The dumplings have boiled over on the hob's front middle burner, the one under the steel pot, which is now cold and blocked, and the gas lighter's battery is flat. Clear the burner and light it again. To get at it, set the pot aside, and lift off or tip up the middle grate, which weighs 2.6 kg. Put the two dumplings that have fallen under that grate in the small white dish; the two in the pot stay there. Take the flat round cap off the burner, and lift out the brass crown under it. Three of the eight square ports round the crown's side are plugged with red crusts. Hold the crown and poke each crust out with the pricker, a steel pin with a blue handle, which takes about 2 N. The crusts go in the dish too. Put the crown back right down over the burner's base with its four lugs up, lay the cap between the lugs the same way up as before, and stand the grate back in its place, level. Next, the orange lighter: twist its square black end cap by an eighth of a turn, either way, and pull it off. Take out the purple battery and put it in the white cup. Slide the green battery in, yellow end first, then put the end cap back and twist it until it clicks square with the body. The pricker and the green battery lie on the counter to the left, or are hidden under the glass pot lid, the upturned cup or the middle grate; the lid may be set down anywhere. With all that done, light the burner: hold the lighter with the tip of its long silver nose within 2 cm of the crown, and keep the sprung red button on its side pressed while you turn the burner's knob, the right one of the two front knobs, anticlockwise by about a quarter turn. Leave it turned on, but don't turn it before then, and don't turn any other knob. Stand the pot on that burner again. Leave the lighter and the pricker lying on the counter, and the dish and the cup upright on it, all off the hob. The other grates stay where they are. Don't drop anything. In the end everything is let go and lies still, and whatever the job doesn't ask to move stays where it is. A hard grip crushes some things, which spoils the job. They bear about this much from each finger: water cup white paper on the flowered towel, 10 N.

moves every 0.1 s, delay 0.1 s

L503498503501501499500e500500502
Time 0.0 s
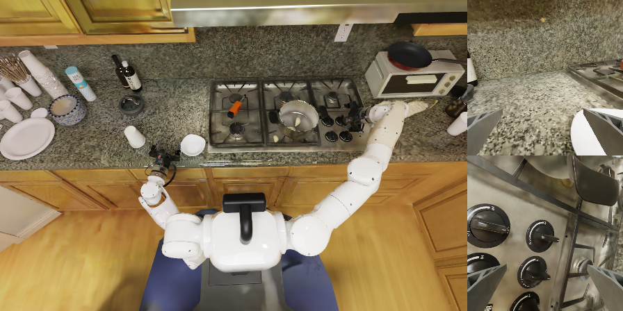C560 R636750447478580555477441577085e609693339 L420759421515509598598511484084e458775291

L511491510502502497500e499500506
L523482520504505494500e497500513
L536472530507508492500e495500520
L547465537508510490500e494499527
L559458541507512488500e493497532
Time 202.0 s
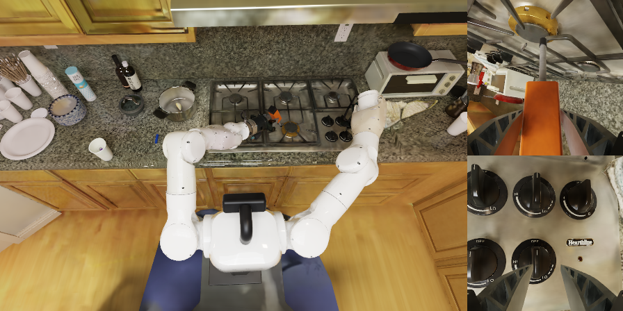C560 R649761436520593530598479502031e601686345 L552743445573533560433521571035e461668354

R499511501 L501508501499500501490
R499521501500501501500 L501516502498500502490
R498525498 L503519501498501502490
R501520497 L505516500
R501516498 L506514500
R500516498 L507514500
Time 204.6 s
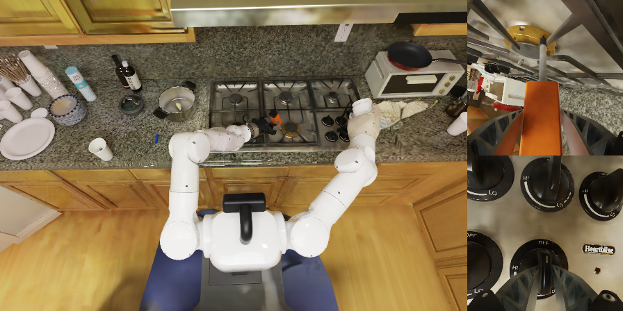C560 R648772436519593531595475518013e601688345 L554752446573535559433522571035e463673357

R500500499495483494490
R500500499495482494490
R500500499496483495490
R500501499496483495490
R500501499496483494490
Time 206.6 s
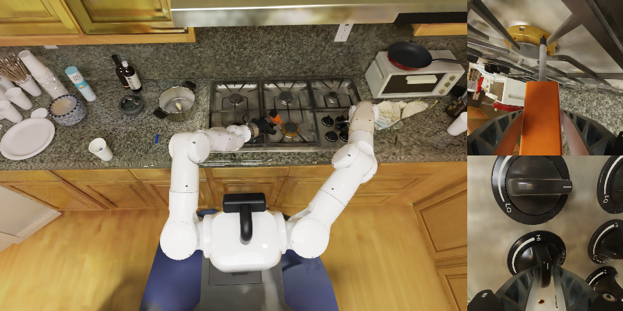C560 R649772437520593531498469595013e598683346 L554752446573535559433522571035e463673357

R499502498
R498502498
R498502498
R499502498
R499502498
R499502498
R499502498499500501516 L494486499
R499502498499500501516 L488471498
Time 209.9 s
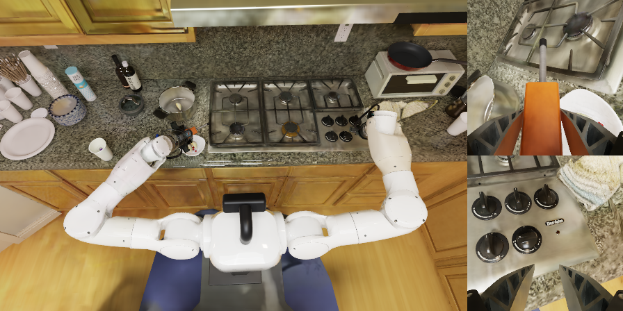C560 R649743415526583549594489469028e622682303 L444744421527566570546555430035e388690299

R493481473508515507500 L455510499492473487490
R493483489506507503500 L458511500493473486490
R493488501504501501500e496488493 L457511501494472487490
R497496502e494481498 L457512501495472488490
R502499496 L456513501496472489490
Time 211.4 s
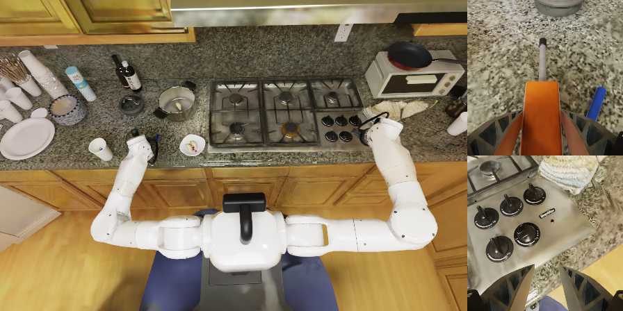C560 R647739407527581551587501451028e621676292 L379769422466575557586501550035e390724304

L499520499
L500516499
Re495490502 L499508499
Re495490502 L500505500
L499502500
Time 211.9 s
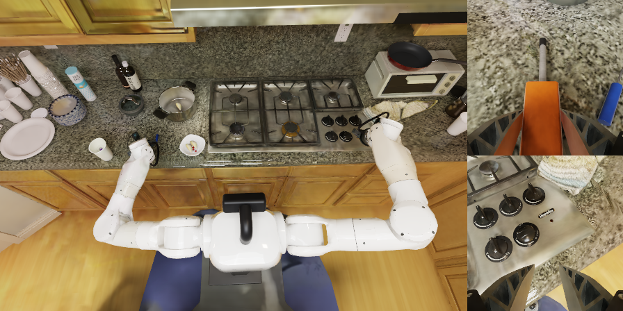C560 R647739407528581551587501451028e619673292 L378775422466575557585500552035e391726304

hold
hold
hold
hold
hold
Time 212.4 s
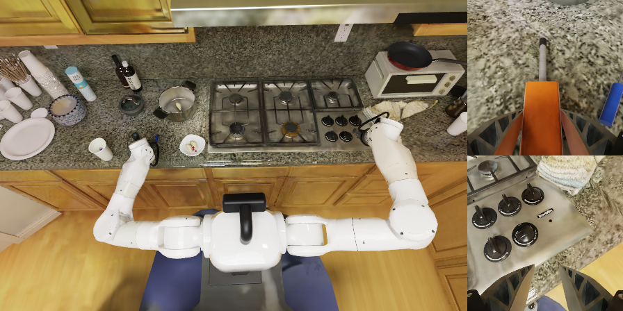C560 R647738407528581551587501451028e619671292 L378776422466575556585500552035e391726304

hold
hold
L500500500500500500522
L500500500500500500522
L500500500500500500516
hold
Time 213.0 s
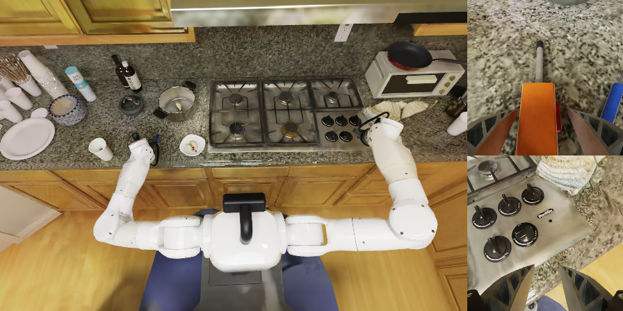C560 R647738407528581551587501451028e619671293 L378776422465575556585500553054e391726304

hold
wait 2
L501486498
L502472497
L504461496500502502500
L508461494499503502500
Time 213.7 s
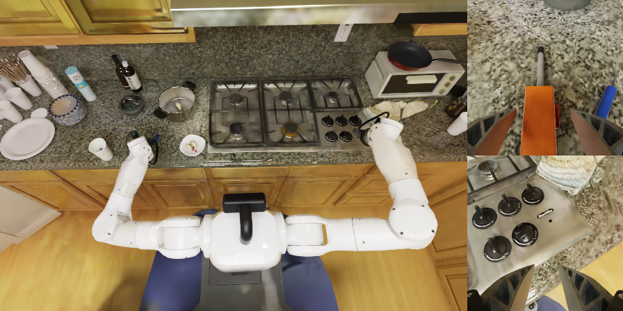C560 R647738407528581551587501451028e619671293 L378770421466576556585500552055e390724304

L521460488497512506500
L532457483495520510500
L537461486493525512500
L537465493492527513500e498478503
L537471502496525513500e497463501
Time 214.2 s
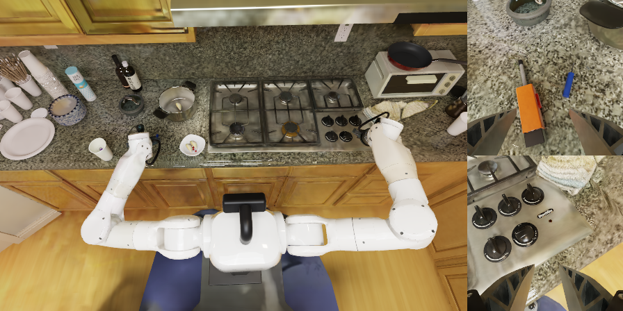C560 R647738407528581551587501451028e619671293 L392751415473577558596516524055e387713301

L520483503498514508500
L507495500496508505500e499471499
L514490502496511509500e502460503
L511490501493513507500e506438500
L519485508490523511493e516408504
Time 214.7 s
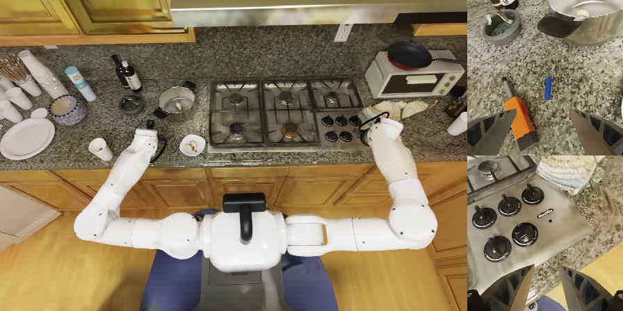C560 R647738407528581551587501451028e619671293 L403745417478577560597525503055e388701305

L521480512487531517493e526392509
L514475517485536523495e534384514
L500471520484539529500e545378517
L483472524484540533500e558380522
L472474529484539535500e568393528
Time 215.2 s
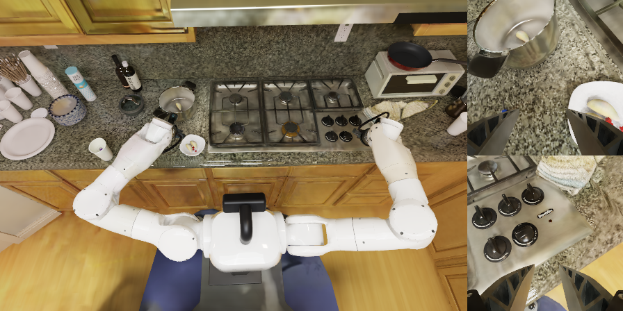C560 R647738407528581551587501451028e619671293 L426745428496580560589530466049e394685315

L471482538483540536500e575415542
L477490546483541535500e579443556
L484501557483540533500e578476571
L492513564484536529500e575511580
L497520557489525519500e559535569
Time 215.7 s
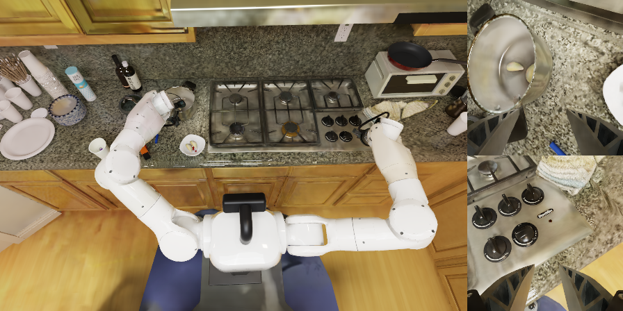C560 R647738407528581551587501451028e619671293 L424742449495587548541546421049e417663334

L501521547493516510500e545547554
L498511525497506505500
L499504509
hold
hold
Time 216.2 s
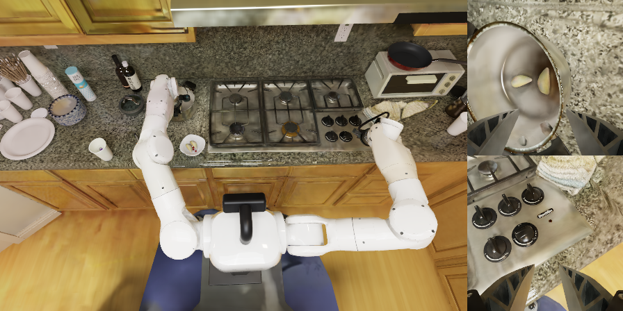C560 R647738407528581551587501451028e619671293 L424748464491590542518543411049e433676354

hold
L499513499
L498525498
L497533496499500499500
L497531498
L498526500
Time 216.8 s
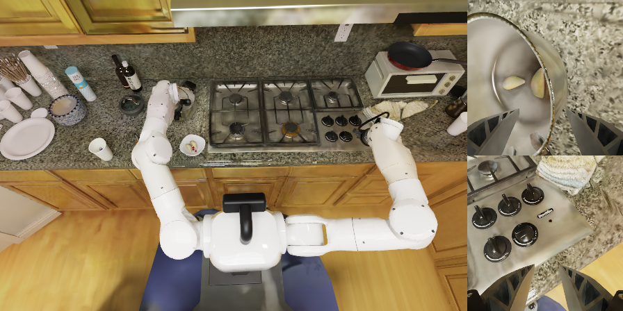C560 R647738407528581551587501451028e619671293 L423756464491590542518543412049e432678354

L500522501
L500519503
L499517505e497516504
L501510504e497511502
L501504501
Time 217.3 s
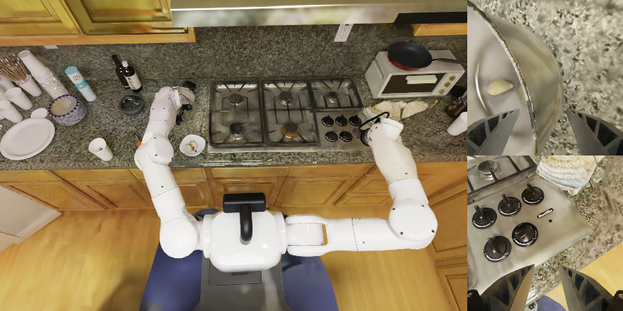C560 R647738407528581551587501451028e619671293 L423767465492591542517542411049e431684356

L499500500500500499463
L499500499500500499463
L498500499500500500476
L498499501501500500490
L499499501501500500492
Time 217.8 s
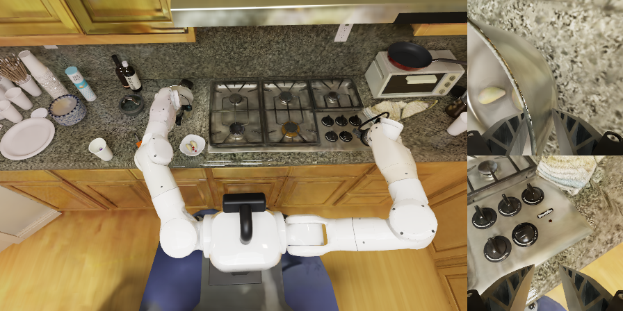C560 R647738407528581551587501451028e619671293 L423767465492591541518542411020e431685357

L499499501500500500493
L499499501500500500493
L500493501
L500486501
L500480501
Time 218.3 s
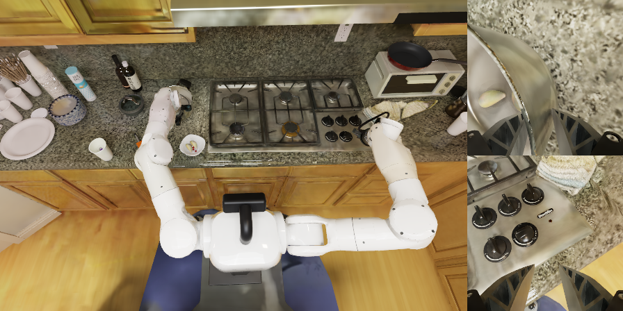C560 R647738407528581551587501451028e619671293 L423767464492591541518541411019e431685356

L500476505
L500482505
L500489505
L500493504
L500493504
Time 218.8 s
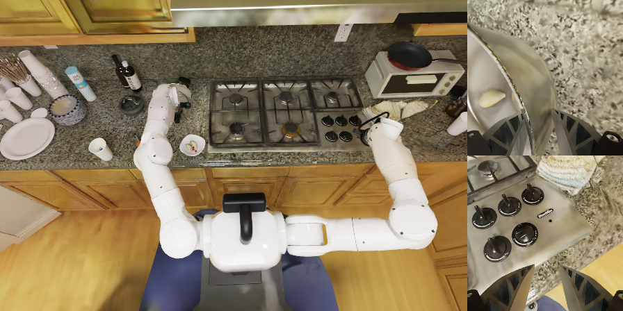C560 R647738407528581551587501451028e619671293 L423762464493591540518541411019e431683356

L500493504
L500493504
L500495503
L500496502
L501498502
L501499501
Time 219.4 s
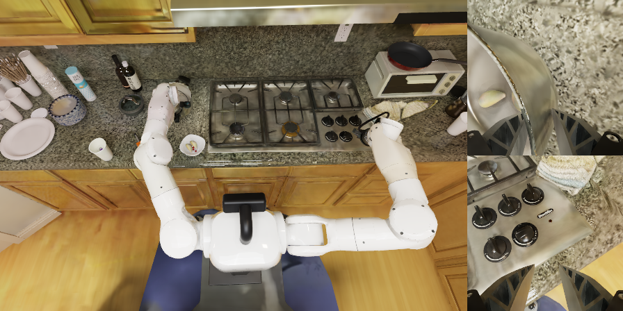C560 R647738407528581551587501451028e619671293 L423760465492591541518542411019e431682356

hold
hold
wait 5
L509493498
L519486495
L540483492500502500490
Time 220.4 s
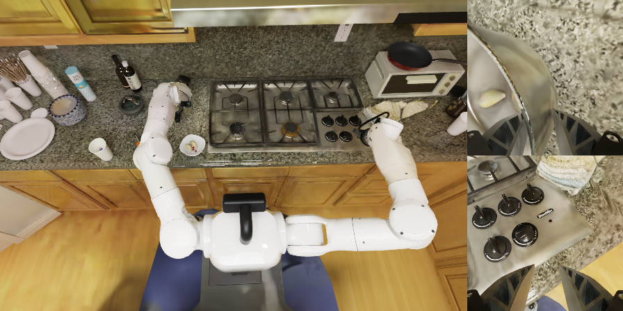C560 R647738407528581551587501451028e619671293 L424759464492591541518542411019e431681355

L555485488500503500490
L566489485500506500490
L565490485500507500494e503489496
L563492484500507500495e503495498
L565493484500507498494
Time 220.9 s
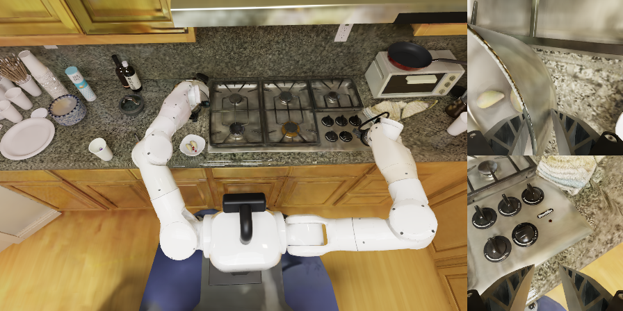C560 R647738407528581551587501451028e619671293 L454752458494590543512543411018e435672353

L564494484499509499504
L564492485500510500500
L563494484500510500500
L563496483500511500500e515504506
L563496484499512500500e515507508
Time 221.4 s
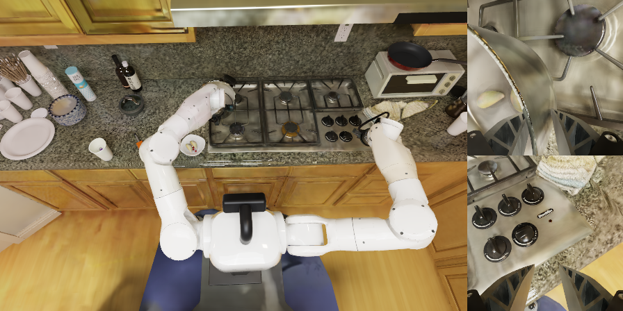C560 R647738407528581551587501451028e619671293 L481749452500590543500543410018e441669353

L565498483499512499500
L565499483499513500500
L562499484500514500500
L562500484499515500500e524509507
L561501484499515500500e525513508
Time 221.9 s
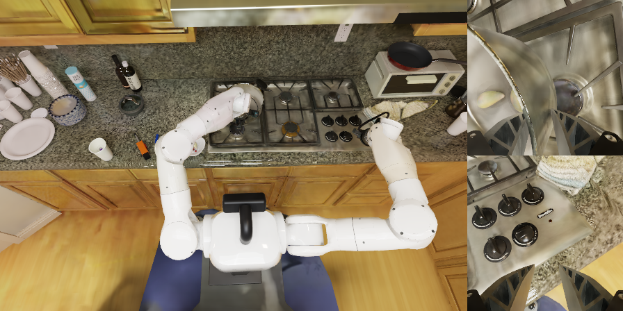C560 R647738407528581551587501451028e619671293 L512747444510590542479543412018e452671356

L563502484499516499500
L563502483499517499500
L561503484500517500500
L560504485500517500500
L557508484499517500500e537523501
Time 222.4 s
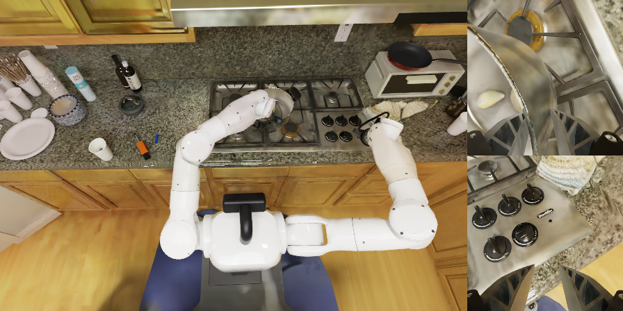C560 R647738407528581551587501451028e619671293 L547747437523590536452543424018e469677358

L554510485499517500500e538527499
L537516490499511499500
L521521493499506499500
L504521499
L500516500
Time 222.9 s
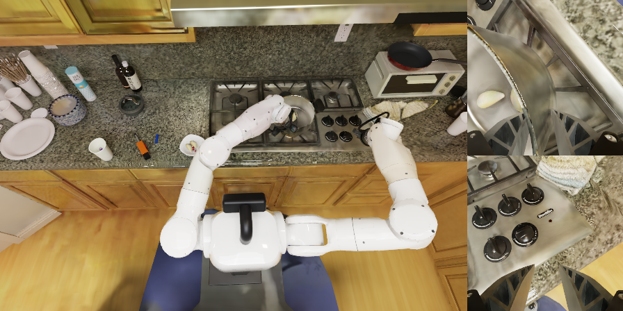C560 R647738407528581551587501451028e619671293 L563753432529590531439543433018e481685358

L499513500
L499514499
L499510499
L499505499
L499502499
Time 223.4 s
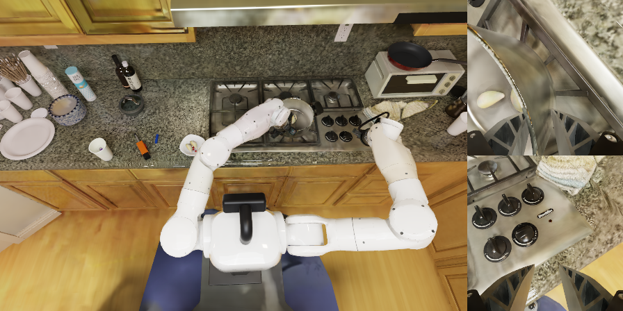C560 R647738407528581551587501451028e619671293 L563758433529590531439543433018e480687359

L499502499
L499502499
L499502499
L499502499
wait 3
L500504500
L500506500
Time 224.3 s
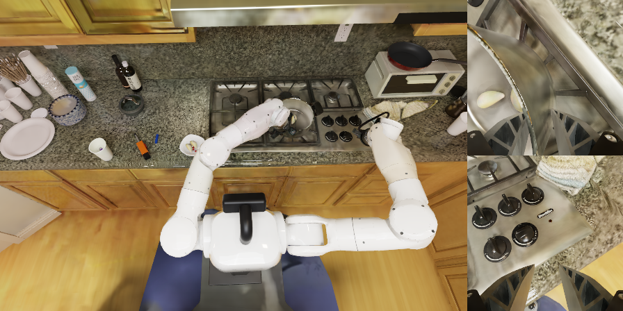C560 R647738407528581551587501451028e619671293 L563758433530590531439543433018e480687359

L500508499
L499509498
L498511497
L498513496
L498513495
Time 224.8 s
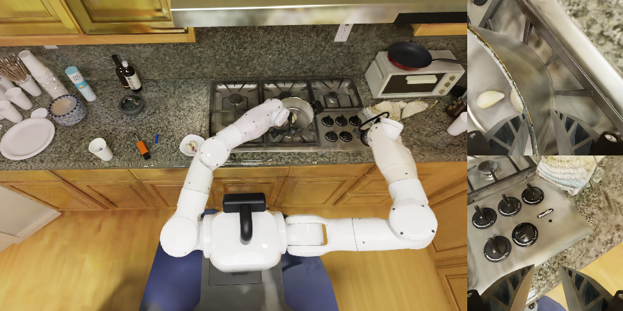C560 R647738407528581551587501451028e619671293 L563758434531589533440545434018e480688359

L500500500500500500500
L500500500
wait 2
L500501499500500500526
L500501499500500500526
L499503497499500501518
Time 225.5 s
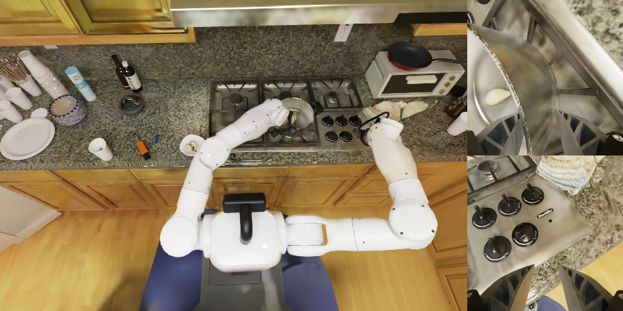C560 R647738407528581551587501451028e619671293 L563758435531589534441546434033e480688359

L499504497
L500503498
L500502498
hold
L498486498
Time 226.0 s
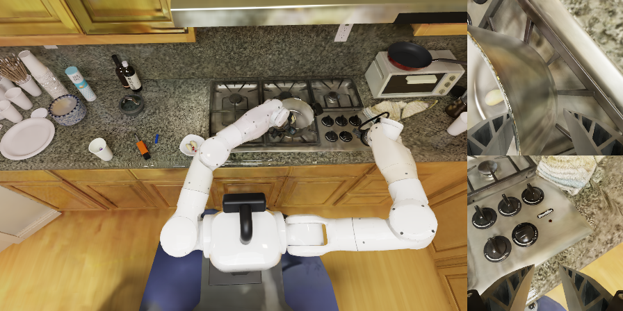C560 R647738407528581551587501451028e619671293 L563759434531589533440545434043e480687359

L497472497
L497462498
L497463497
L491466493
L484468488e473484502
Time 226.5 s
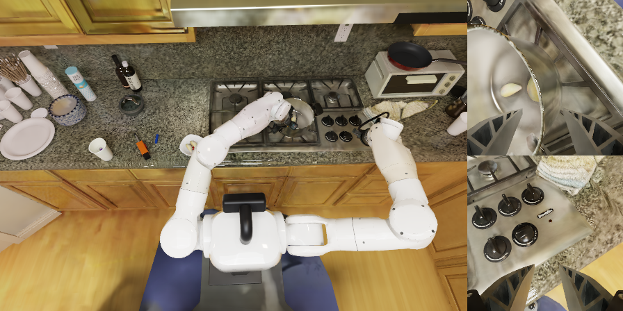C560 R647738407528581551587501451028e619671293 L561745432530589533440545433043e477681358

L473477481e455485504
L469483474
L466488474
L468488476
L482493486
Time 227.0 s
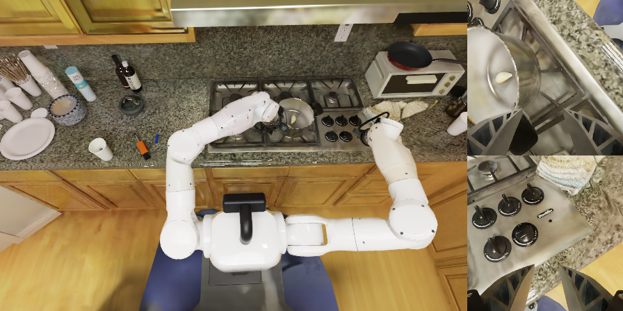C560 R647738407528581551587501451028e619671293 L545736421530590533441545433043e457673357

L496496495
L501499498
hold
hold
L501498500
